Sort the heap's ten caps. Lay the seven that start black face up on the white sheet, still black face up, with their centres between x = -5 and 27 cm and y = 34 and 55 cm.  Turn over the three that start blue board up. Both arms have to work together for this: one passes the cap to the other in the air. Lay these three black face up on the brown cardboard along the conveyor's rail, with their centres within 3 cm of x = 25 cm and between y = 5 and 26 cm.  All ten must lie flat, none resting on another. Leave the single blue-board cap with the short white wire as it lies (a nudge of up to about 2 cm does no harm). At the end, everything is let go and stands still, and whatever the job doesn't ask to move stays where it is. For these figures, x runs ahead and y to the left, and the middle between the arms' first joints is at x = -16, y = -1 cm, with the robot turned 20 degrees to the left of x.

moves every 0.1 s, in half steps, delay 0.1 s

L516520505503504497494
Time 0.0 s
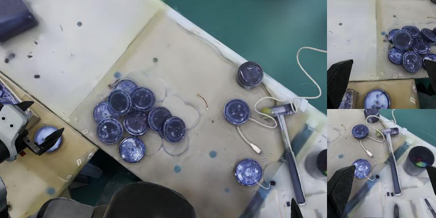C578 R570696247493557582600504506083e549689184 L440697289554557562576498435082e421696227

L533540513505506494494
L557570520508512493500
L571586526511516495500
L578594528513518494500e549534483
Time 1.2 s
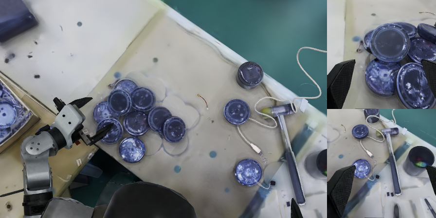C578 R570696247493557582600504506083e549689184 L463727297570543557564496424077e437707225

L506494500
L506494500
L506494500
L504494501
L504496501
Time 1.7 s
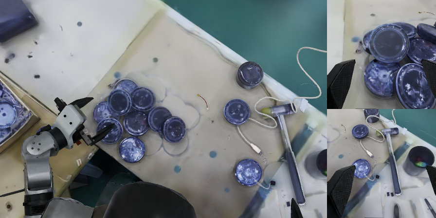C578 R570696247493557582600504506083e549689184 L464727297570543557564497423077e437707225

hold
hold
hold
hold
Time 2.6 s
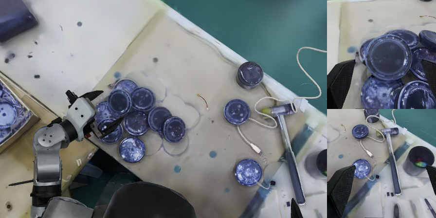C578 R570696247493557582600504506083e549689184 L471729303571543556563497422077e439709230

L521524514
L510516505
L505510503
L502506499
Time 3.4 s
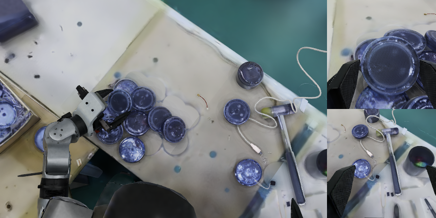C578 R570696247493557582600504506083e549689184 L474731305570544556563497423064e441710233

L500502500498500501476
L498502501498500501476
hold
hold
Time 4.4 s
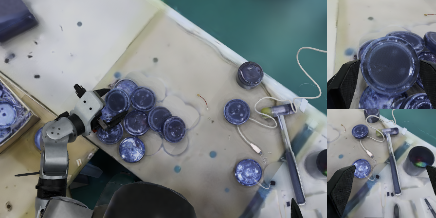C578 R570696247493557582600504506083e549689184 L472726306568548556565496424064e441709239

L495486630471450522490
L487518634462444527490
L485536633459442530490
L482538629460444532490
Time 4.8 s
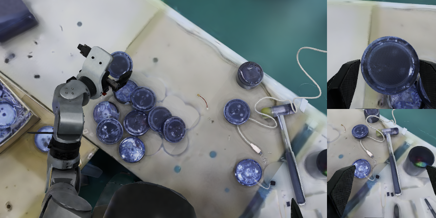C578 R570696247493557582600504506083e549689184 L473723332544564563585494447064e448704262

L485542612465452528490
L488548594470460524490
L489560560480474517490
L496564533490486509490
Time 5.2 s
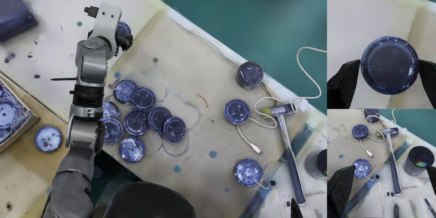C578 R570696247493557582600504506083e549689184 L471730349517580558596500472064e459692279

L502552514
L509524514
L511500515506502500490
L509500508
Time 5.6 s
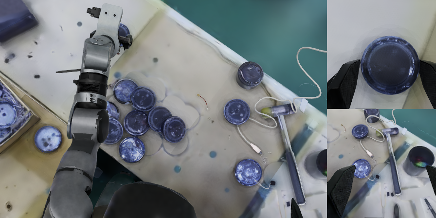C578 R570696247493557582600504506083e549689184 L470737351514581557597502475064e461687282

L509500501
L508500500
L508498500
L508498500
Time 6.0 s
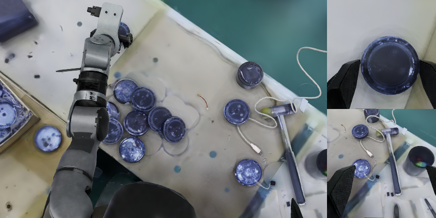C578 R570696247493557582600504506083e549689184 L470737351514580558597502474064e461686282

L508498500
L508498500
L508498500500502500514
L508498500500502500514
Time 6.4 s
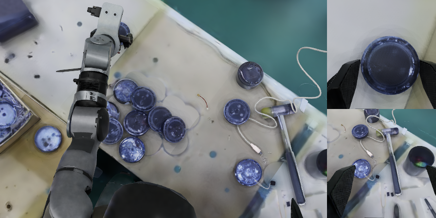C578 R570696247493557582600504506083e549689184 L470737351513581558597502475065e461686282

L508466500500502500512
L505426509
L521412493502524506500
L537422478495546512500
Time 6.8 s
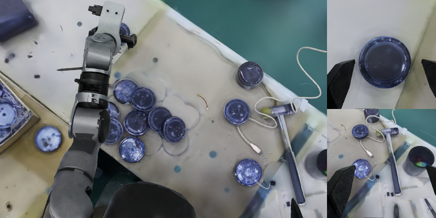C578 R570696247493557582600504506083e549689184 L473731349517582554596500471077e461687282

L544444461494562521500
L548466452493566523500
L557476440494572521500
L557480434492572521500
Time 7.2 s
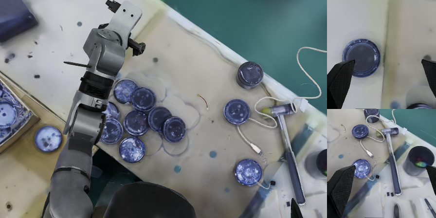C578 R570696247493557582600504506083e549689184 L481725340527587540577506436077e458686282

L554482424492570521500
L556484417492570521500
L552484412492570521500
L550484407491570519500
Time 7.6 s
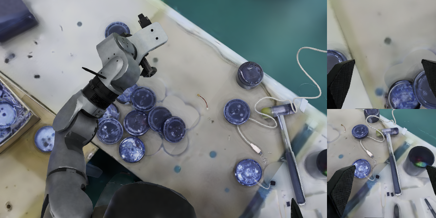C578 R570696247493557582600504506083e549689184 L492724323528594519537507407077e455685282

L549482401491570519500
L546484393491570518500
L537488392491566518500
L532492394490562516500e506468513
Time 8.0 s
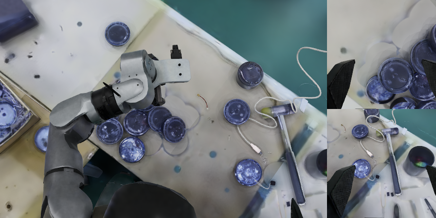C578 R570696247493557582600504506083e549689184 L500723303521598501494502400077e455682284

L524496409492554513500e508470512
L516502417491546511500
L511504442494532506500
L512498458496524501500
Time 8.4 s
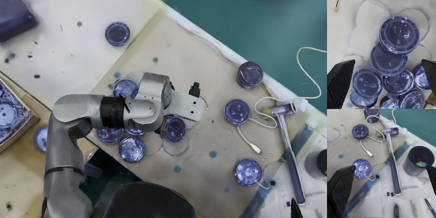C578 R570696247493557582600504506083e549689184 L501724290512599492470496405077e456679285

L511492482499512498500
L510488497501504496500e501486504
L510488505e501486504
L509488508
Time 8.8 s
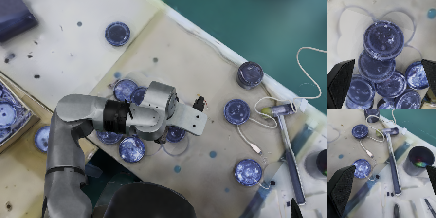C578 R570696247493557582600504506083e549689184 L501724286510599489464493407077e457679285

L507490510503498495500
L508488512505498494500
L507488510505498494500
L507492508
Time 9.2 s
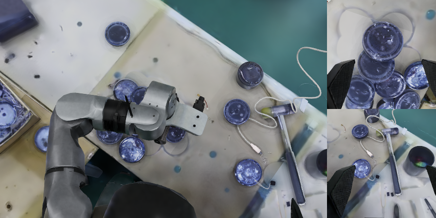C578 R570696247493557582600504506083e549689184 L502724287511599489465494407077e457678285

L504496505
hold
hold
hold
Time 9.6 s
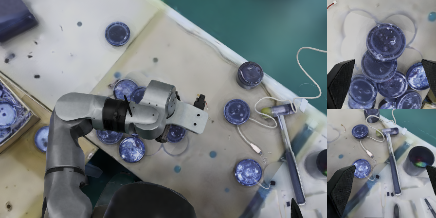C578 R570696247493557582600504506083e549689184 L502724287513599490465495406077e457680284

hold
L506526498497500497500
L513552496492500494500
L517566495492500494500
L516562497496500495500
L512546498
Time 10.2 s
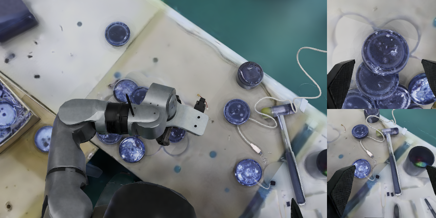C578 R570696247493557582600504506083e549689184 L504733286515598486466492406077e458684283

L508536500
L506518500
L502510499
L501504497
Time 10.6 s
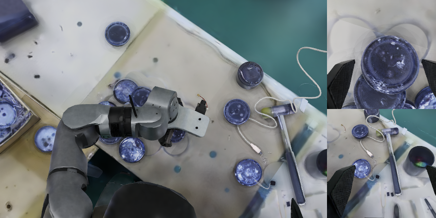C578 R570696247493557582600504506083e549689184 L505737286516598486466493406077e458687281

L501504497
L501504496500500500462
L501504496500500500462
L499504496500502500475
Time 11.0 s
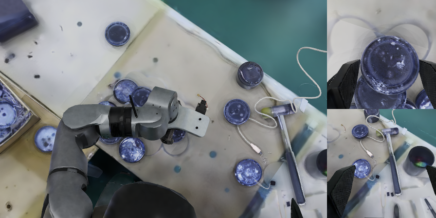C578 R570696247493557582600504506083e549689184 L506737286516598487466493406064e458688281

L499502498500502500476
L499502498500502500476
L499502498500500500476
hold
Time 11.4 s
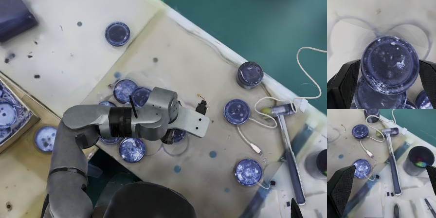C578 R570696247493557582600504506083e549689184 L506737286516598487466493406064e458688281

hold
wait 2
L501472497
L504444499
L494420529503482495490
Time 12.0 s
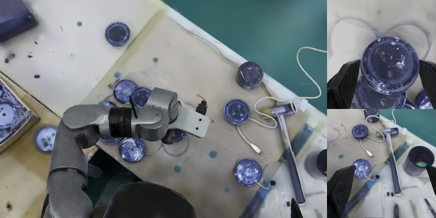C578 R570696247493557582600504506083e549689184 L506733286517598488465495406064e457686282

L483416560504464492490
L461442590506446486490
L451470605507438483490
L437490614509434481490
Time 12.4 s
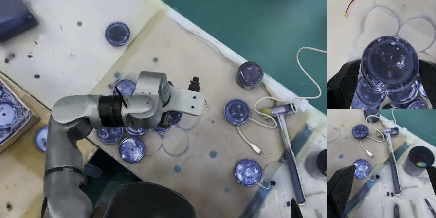C578 R570696247493557582600504506083e549689184 L500724299523597497491499400064e454681284

L434490617513432481490
L426488618515432481490
L421488615515432481490
L413488611515430483490
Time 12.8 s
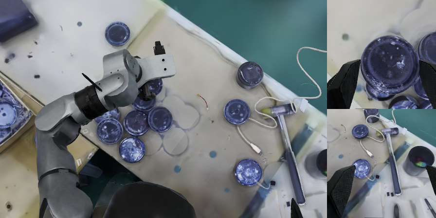C578 R570696247493557582600504506083e549689184 L488725317531594513530503405064e447684281

L410488606515430483490
L407490598515430483490
L407492590515432483490
L410492581515432483490
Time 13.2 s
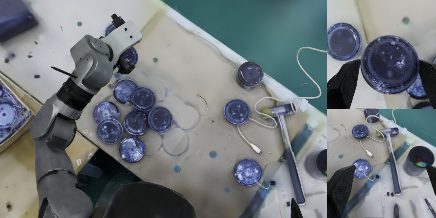C578 R570696247493557582600504506083e549689184 L473725334530589533566506425064e445686280

L408492575514432483490
L413498565514434483490
L415500558512436484490
L433520546512446486490
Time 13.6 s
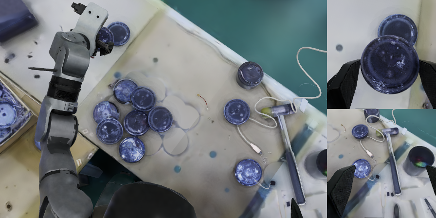C578 R570696247493557582600504506083e549689184 L458727345521584550591502458064e447687280

L442540535512454490490
L467554523508474493490
L482552516507486496490
L495540512504496499490
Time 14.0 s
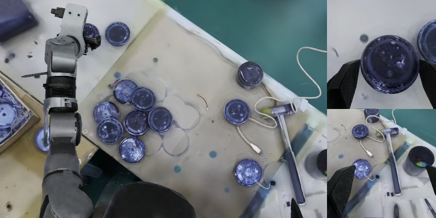C578 R570696247493557582600504506083e549689184 L449738348513582556598499479064e449687280

L504522513
L504504511
L501500504
hold
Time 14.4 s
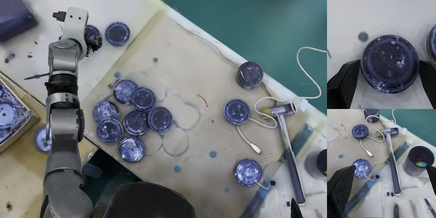C578 R570696247493557582600504506083e549689184 L450739350514581558598499478064e450686281

hold
hold
hold
L498498501501502502514
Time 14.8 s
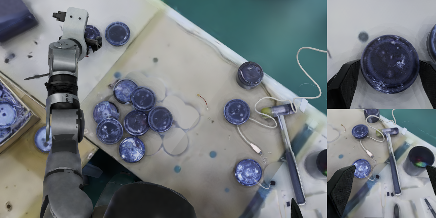C578 R570696247493557582600504506083e549689184 L450739350514581558598499479064e450686281

L498498501501500502514
L501466502502500499512
L504430507
L539410486513510500500
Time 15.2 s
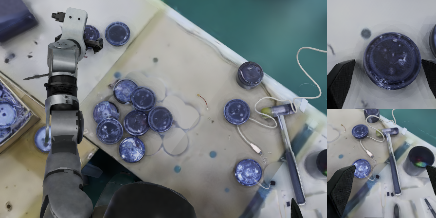C578 R570696247493557582600504506083e549689184 L450736349512581557598500479077e449689279

L569406466522516504500
L610430442526526502500
L631450436527532500500
L634472426521536500500
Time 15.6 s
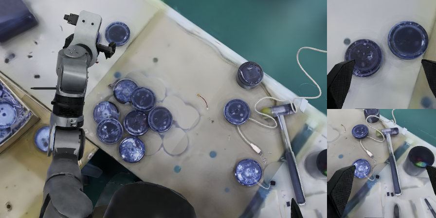C578 R570696247493557582600504506083e549689184 L469726338521575563593505463077e451699271

L632476427517538501500
L632480425511540501500
L629486422506540500500
L628490420504542501500
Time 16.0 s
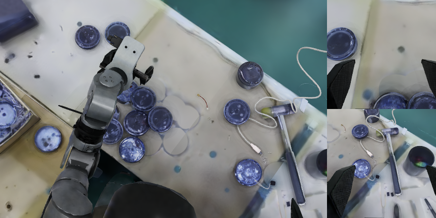C578 R570696247493557582600504506083e549689184 L490724326536571560582506444077e456704266

L630494419503544501500
L630498419501544502500
L632496419498546501500
L626504421495546504500
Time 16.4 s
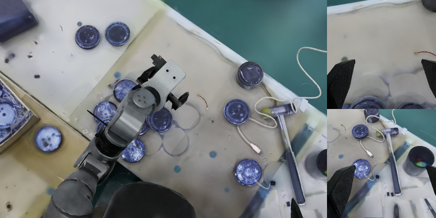C578 R570696247493557582600504506083e549689184 L515723310552572547562506421077e465704265

L620516422490544507500
L602524432486540509500
L588526441484536509500
L563524455486528509500
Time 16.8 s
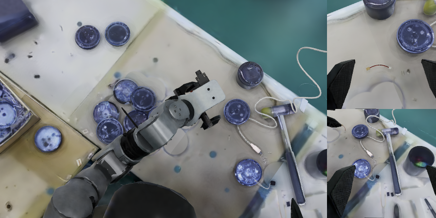C578 R570696247493557582600504506083e549689184 L530726301556577532545505411077e472702266

L551520463487522506500
L529512478492514502500
L519502488496508499500
L510498493
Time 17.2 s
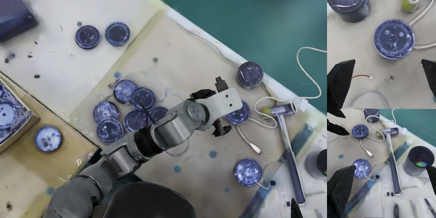C578 R570696247493557582600504506083e549689184 L535729296555580523536502407077e476699267

L510496497
L510496497
L510496497
L508494498
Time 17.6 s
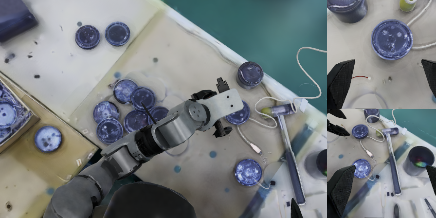C578 R570696247493557582600504506083e549689184 L535729296555580522536502407077e476699267

L506494498
L502496499
hold
hold
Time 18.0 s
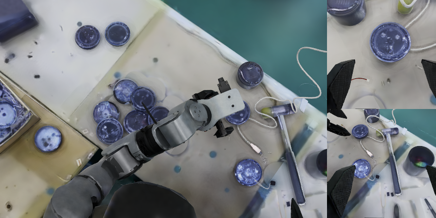C578 R570696247493557582600504506083e549689184 L536728296556580522535501406077e477699267

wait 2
L520516502
L537534505
L543546510
L536550516
L524540518
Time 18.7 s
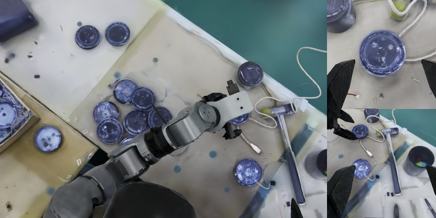C578 R570696247493557582600504506083e549689184 L544735296557579520534499406077e481698265

L515530514
L505518509
L501512504
L498506501
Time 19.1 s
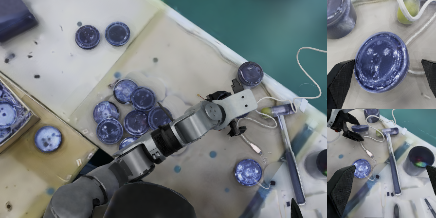C578 R570696247493557582600504506083e549689184 L545737298557579522535500406077e483696265

L497506499
L497504499501500502462
L497504499501500502462
L499506496498500501475
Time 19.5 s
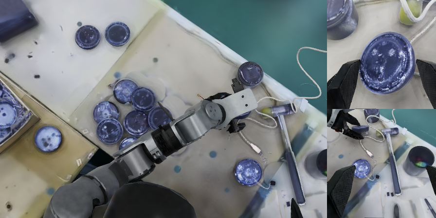C578 R570696247493557582600504506083e549689184 L546736299558578523535502407047e483696265

L494512494497500503492
L493514492495498504495
L493514492495498504495
L491514492495498504495
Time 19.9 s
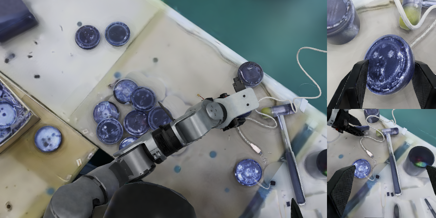C578 R570696247493557582600504506083e549689184 L546736299558578524536502407044e483696265

L491514492495500504506
L491514492495500504500
L493514492495500504500
L493512492495500504514
L493512490495500504511
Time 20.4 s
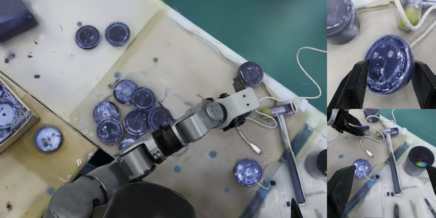C578 R570696247493557582600504506083e549689184 L546736298558578523535501406048e483696265

L493510492497498503517
L494504495499498503510
L495502497499498503518
L496500499499500503513
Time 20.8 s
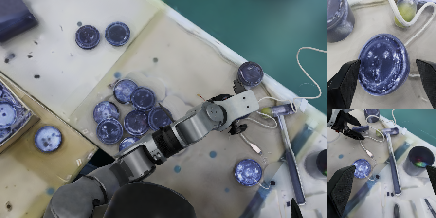C578 R570696247493557582600504506083e549689184 L546737297557579521536500407070e483697265

L486486496501500502508
L479472494
L475466493502498499500
L480462496
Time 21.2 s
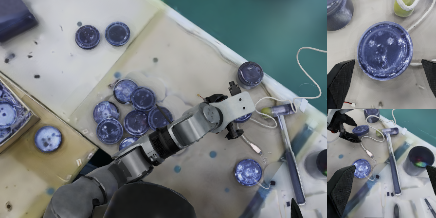C578 R570696247493557582600504506083e549689184 L542735295555581520536498407077e481698265

L489474499
L495482504
L502490506
L502492508
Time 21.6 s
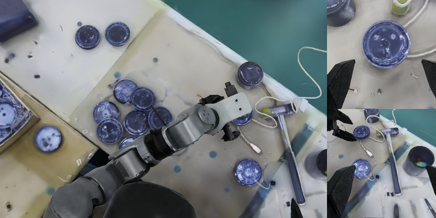C578 R570696247493557582600504506083e549689184 L540733294555581520536498407077e480699265

L502492508
L502494508
L502494508
L504494505
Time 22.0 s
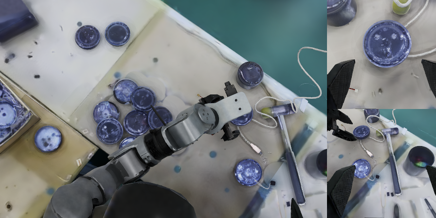C578 R570696247493557582600504506083e549689184 L540733295556580521536499407077e480699265

L503494503
L501496502
hold
hold
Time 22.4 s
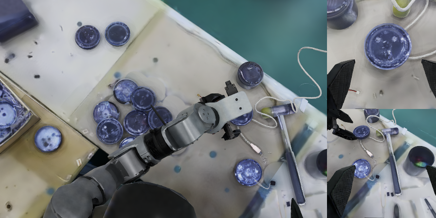C578 R570696247493557582600504506083e549689184 L541732295556580521536499407077e480699265

hold
hold
L505508503489500497500
L513514507479500492500
L522528510476498491500
